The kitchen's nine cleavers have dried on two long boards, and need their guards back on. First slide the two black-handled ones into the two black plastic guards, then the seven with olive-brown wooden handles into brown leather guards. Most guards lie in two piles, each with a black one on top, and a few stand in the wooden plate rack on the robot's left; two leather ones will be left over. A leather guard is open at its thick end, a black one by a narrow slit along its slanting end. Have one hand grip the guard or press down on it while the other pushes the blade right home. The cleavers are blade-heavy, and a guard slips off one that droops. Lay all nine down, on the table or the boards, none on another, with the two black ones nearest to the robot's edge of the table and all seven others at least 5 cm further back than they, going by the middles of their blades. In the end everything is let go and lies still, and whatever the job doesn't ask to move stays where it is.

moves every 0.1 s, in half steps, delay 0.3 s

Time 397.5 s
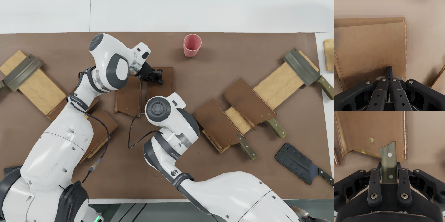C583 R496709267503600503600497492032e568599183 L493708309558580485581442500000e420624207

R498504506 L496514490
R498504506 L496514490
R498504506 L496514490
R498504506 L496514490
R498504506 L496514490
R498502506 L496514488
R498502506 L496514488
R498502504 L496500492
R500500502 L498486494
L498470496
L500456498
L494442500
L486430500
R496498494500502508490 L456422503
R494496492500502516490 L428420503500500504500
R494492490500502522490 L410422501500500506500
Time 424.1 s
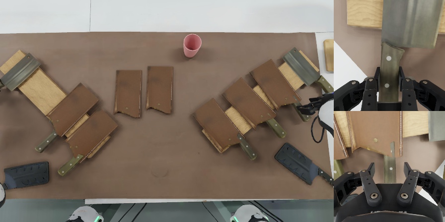C583 R644691281495599512587498550038e607585169 L301705299507599510579501438032e370614200

R482480496 L504472500
R484480494 L504474500
R488484494 L504474500
R488482494 L504474500
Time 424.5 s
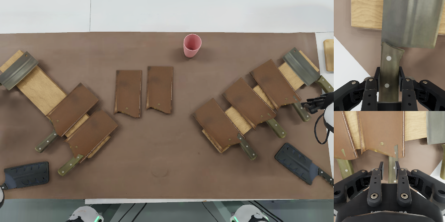C583 R642688281495599512587498550027e607584167 L301703299507599510579501438032e370613199

R486482494 L504474500
R484480494 L504476502
R486484492 L502482504
R488488492 L502490504
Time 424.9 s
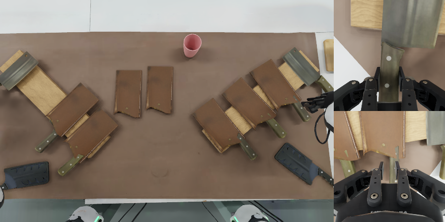C583 R640686282496599512587498549027e607584166 L301702298507599509579500438032e370613199

R492492492 L504498506
R494496492 L504504506
R494496492 L504504506
R494496492 L504504506
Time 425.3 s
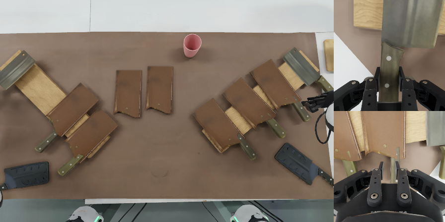C583 R640684282495599512587498549027e607583165 L301699298508599510579500439032e370612199

R494496492 L504504506
R494496492 L504504506
R494496494 L504504506
R496496496 L504504506
R496498498 L504504506
L504504506
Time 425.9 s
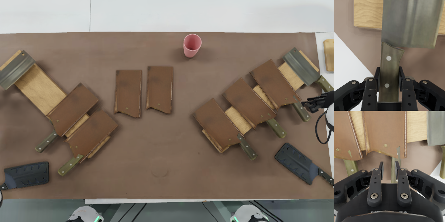C583 R639684281495599511587499550027e607583165 L301699298508599510579500439032e370612198

L502504504
L500506502
L500506502
L498506502
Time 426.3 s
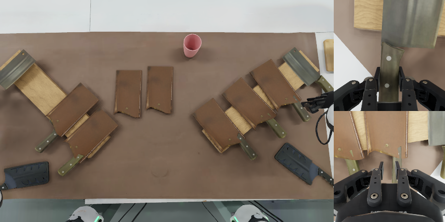C583 R639684281495599511587499550027e607583165 L302699299509599510579499439032e370612199

L498504500
hold
hold
hold
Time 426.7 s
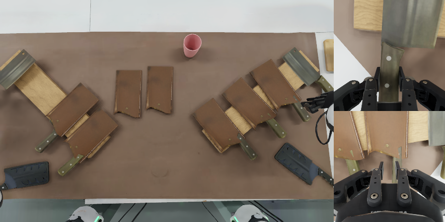C583 R639684281495599511587499550027e607583165 L302700299509599510579499439032e369612199

hold
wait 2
R470506506500494504474 L516500492500500500490
R442508513502490508474 L536496482500498500490
R442508513502490508475 L536496482
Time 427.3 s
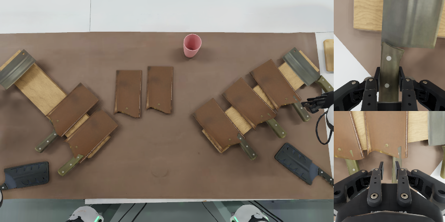C583 R639684281495599511587499550027e607583165 L302700299509599510579499439032e370612199

R428510517502488512490 L558490467500494502490
R420512519504486514500 L573482455500490502490
R410514523504484516500 L589480443500488502490
R430514519504486514500 L575480447500490502490
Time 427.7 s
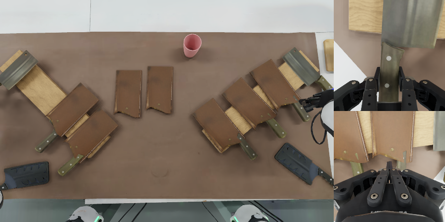C583 R632684282493599510585501553001e606583165 L305701298510599510579498439032e372610197

R428516521504484514500 L577480441498492504490
R424518525504484514500 L577482435498490504490
R412520529506482516500 L583484431496490506490
R426520529504484512500 L569486437496492508490
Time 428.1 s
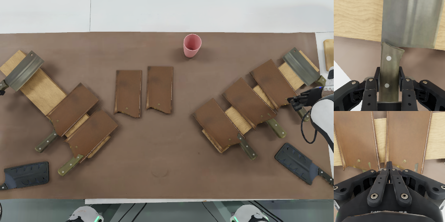C583 R621685283487599510581505558001e605583165 L316699294511599512582498443032e378603192

R424522531504484512500 L573482437496494508490
R422522535506484514500 L577482435498494508490
R412522539506482516500 L583480431498492508490
R430520539506486514500 L569482439498494508490
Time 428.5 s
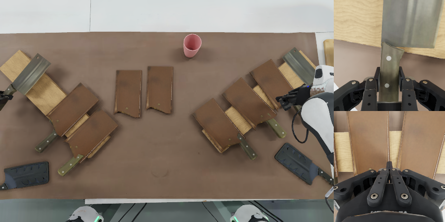C583 R609686285481598509577508564001e603583166 L326698289511599511585497447032e383596185

R428520541506486512500 L573482439498494506490
R425518545508484514500 L575480437500494508490
R413520547508482514500 L581480435500492508490
R429518545506486512500 L569482445500494508490
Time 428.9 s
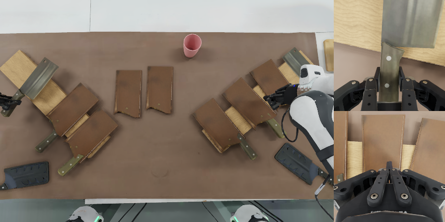C583 R598688286475596509571512569001e602584168 L337696283510599510587496451032e386590177

R427520547506486512500 L573482443500494506490
R421520547506484514500 L573482443502494508490
R411520549508482516500 L581482439502494508490
R427520545506486514500 L569482449502496508490
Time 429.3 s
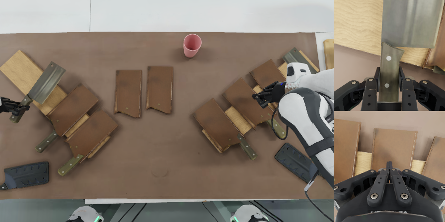C583 R587689288470595508566515574001e600585171 L348695276510599510589496455032e388586168

R425520545506486512500 L575482449502496508490
R423520547506486514500 L577484447504496508490
R411520547506484516500 L583486445504494508490
R427520543506486514500 L569486453504496508490
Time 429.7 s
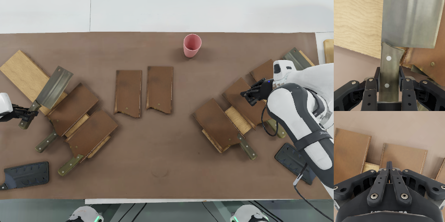C583 R575691291464593507559517579001e598587175 L358694270509599509591495460032e389583159

R423522543506486514500 L571486451504496508490
R419522545506484514500 L573484449504496508490
R409520547506484516500 L581484447506494508490
R425520543506486514500 L567484455506496508490
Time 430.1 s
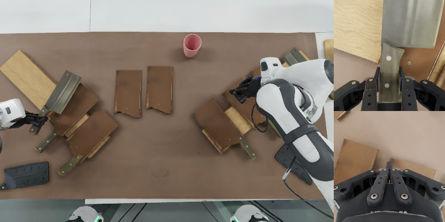C583 R564692294459591505553519583001e595589179 L369694264509599508593495464032e390582151

R420520541504486514500 L569484453506496510490
R416522541504484514500 L571484451506496510490
R407522543504482516500 L579486449506494510490
R422520541504486514500 L565486457508498508490
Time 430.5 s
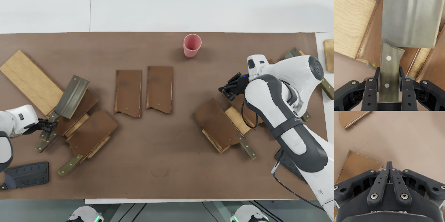C583 R553694297454589504546520586001e593591183 L380694258508599507595494468032e390581144

R420522541504486514500 L565486455508498508490
R416522541504484516500 L567486453508496510490
R404522541506482518500 L575486449508494510490
R420522539504486516500 L564486459508496510490
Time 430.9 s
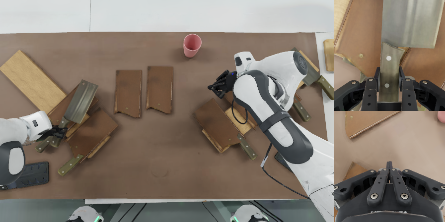C583 R542695299450586502539521589001e590594188 L391694252508599507596494472032e390581137

R418524539504486516500 L563486457508496510490
R414524539504484516500 L563488455508496510490
R404522541504482518500 L571488451508494510490
R420522539504486516500 L559488457508496510490
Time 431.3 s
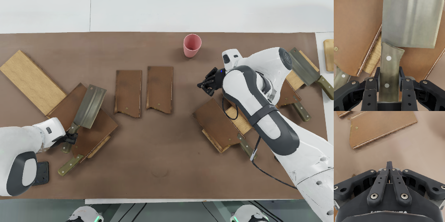C583 R529697302444583499531522592001e588599193 L403694246507600506597495476032e391581131

R418524539504486516500 L561486457508496508490
R416524539504486516500 L563486455508496508490
R408524539504484516500 L573486449508494508490
R424522537504486514500 L561488455508496506490
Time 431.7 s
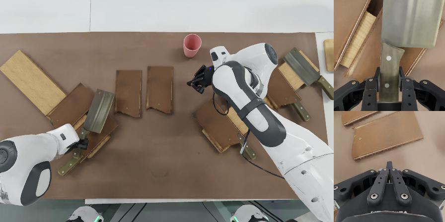C583 R520698304441580496524523594001e585603197 L413694241506600506598496480032e391582128

R426524537504488514500 L563488453508496506490
R426524535504488516500 L567488451506494504490
R422524535504486516500 L577488447506492504490
R434522531504488514500 L565488453506494502490
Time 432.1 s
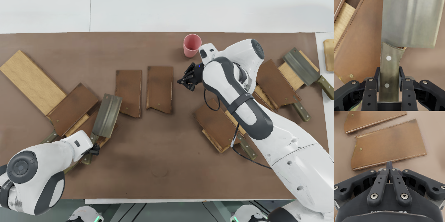C583 R509699306438578492517523596001e583609202 L423694236504600507599498483032e391582124

R436522531504490514500 L567490453506494502490
R436522531504490514500 L569490449506494502490
R432522529504488514500 L577492445506492502490
R442522527504490514500 L563492453506494502490
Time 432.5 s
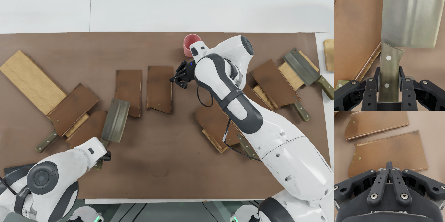C583 R500700309435575490511523597001e580616206 L435694229502600507599499488032e391583122

R448526525504492512500 L565494451506494502490
R454530525504492512500 L567498451506492502490
R456530523504492512500 L575502447504492502490
R462528518502494510500 L561502457504494502490
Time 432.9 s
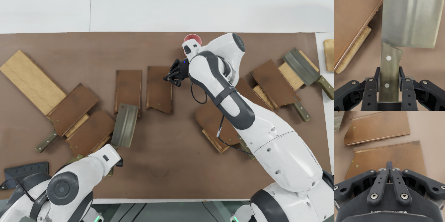C583 R494701310433574488507522597001e578620209 L444695224502600507600499491032e392583121

R468532516502494510500 L563506457504494502490
R472536514502496508500 L570512459504494502490
R474540514502496508500 L581516457504492502490
R476536512502496508500 L570514467504494500490
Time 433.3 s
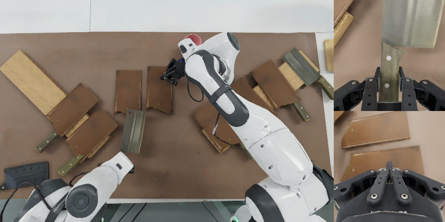C583 R491703311432572487504522597001e577625211 L454695218501600507600499496032e393583121

R478538512504496508500 L576518469504494500490
R480542512504496508500 L580522471504494500490
R482542510504498508500 L580524471504494500490
R482546512502498508500 L586530469502494500490
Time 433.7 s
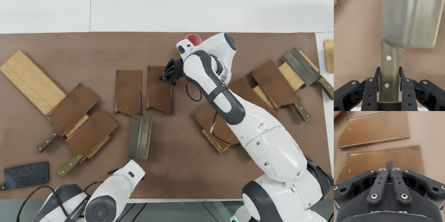C583 R490706312432572486503522597001e576628212 L464699210500600507600500501032e395583123

R482548512504500508500 L586534469
R482540514504500508500 L568526479502496500490
R482532514504500508500 L560530493
R482524514504500508500 L552530507504498500490
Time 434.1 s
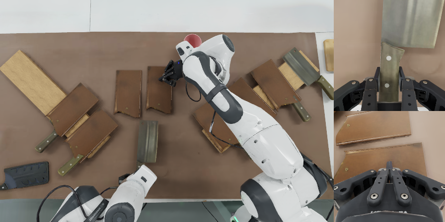C583 R490710311432572485502523597001e576629213 L473703206499600507600501504032e398582126

R482522514504500506500 L540524514506500500490
R482522514504500506500 L528520524508502502490
R482522514504500506500 L516516534508502504490
R482522512504500506500 L510510538510504504490
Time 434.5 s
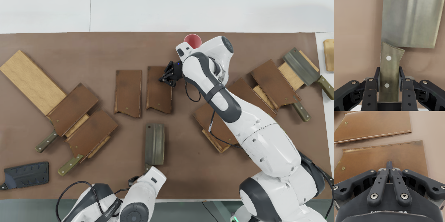C583 R490711312432572485502523597001e576630213 L480708204501600504600499507032e403581133

R484522512504500506500 L510508538510504504490
R486522512504500506500 L510504530510504504490
R488520510 L510504528510504504490
R488520510 L508504528510504502490
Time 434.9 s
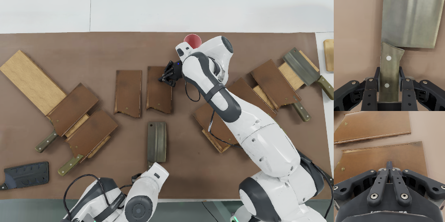C583 R489711312431571485502522597001e576631214 L481710207500600504600499508032e405581138

R490520508 L508504528510506502490
R490520508 L506504528510506504490
R490520508 L506502524508506504490
R490520508 L506500520508506504490
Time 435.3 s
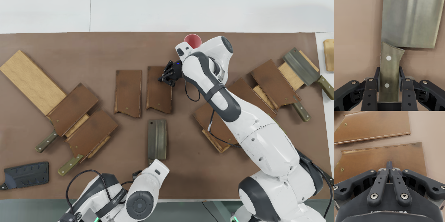C583 R489711312431571485502522597001e576631214 L481712209501600505600499508032e407581141

R490520508 L506498516508506502490
R492520508 L506496514510506504490
R494520506 L504496514510506504490
R496520504 L504496514510506504490
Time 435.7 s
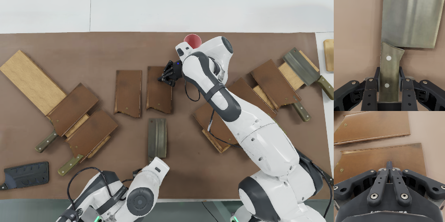C583 R488711313430570485501522598001e575632214 L482712210500600504600499508032e407582142

R498520502 L504496512510504504490
R498520502 L504496512510504502490
R498518502 L504496512510506502490
R498518502 L504496512508506502490
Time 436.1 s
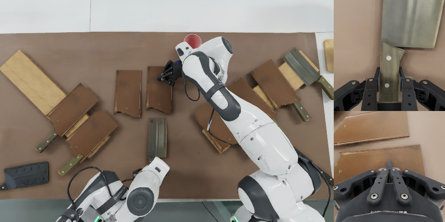C583 R488711313429569486501521598001e575632214 L482712211500600505600499508032e407582142

R498518502 L504498512508506504490
R498518502 L504498512508506504490
R500518502 L504496512508506504490
R500518502 L504496512508506504490
R500518502 L504496512508506504490
R500518502 L504496512508506504490
R500518502 L504496512508506504490
R500518502 L504496510508504502490
R500518502 L504498506506502502490
R500518502 L504500502
R500518502
R500518502
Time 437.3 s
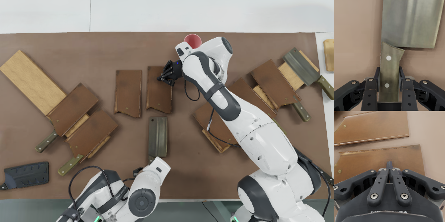C583 R488711313429569486501521598001e575632214 L482712212499600507600500507032e407582142

R500518502
R500516502 L504500504
R500514500 L504502508
R500514500 L504502514
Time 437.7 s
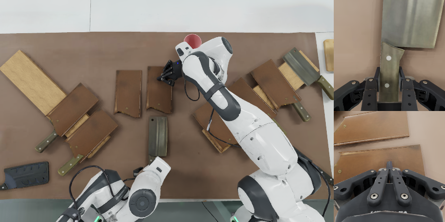C583 R488711313429569486501521598001e575632214 L482712212499600507600500507032e407582143

R500514500 L502504518
R500514500 L500504526
R500514500 L498504532
R500514500 L498502536
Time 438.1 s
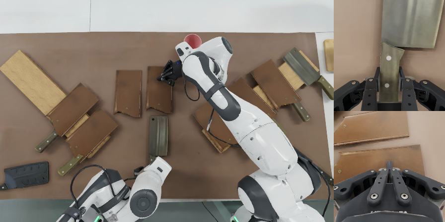C583 R488711313429569486501521598001e575632214 L483712213499600508600501506032e408582144

R500514500 L498502536
R500514500 L498502536
R500514500 L498502536
R500514500 L498502536
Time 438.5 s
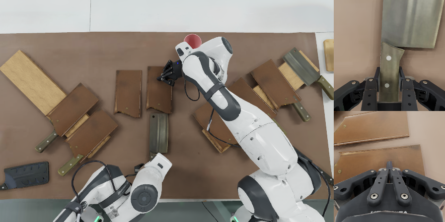C583 R488711313429569486501521598001e575632214 L483712217499600508600500507032e409582146

R500514500 L496504538
R500514500 L496504536
R500514500 L496504534
R500514500 L496502530
